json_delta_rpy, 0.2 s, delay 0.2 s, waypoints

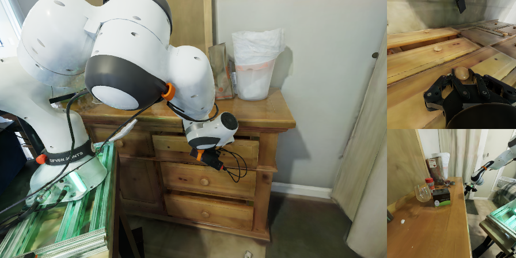R 460 145 -186, -11 65 -75, -73 46 50, 46. Camera 222 -584 342, 25 86 -45, 95 -32 -8

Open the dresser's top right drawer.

{"arm": {"position": {"x": -76.9, "y": -113.8, "z": -1.9}, "rotation": {"roll": -1.0, "pitch": 0.7, "yaw": -0.2}, "grip": 0.07}}
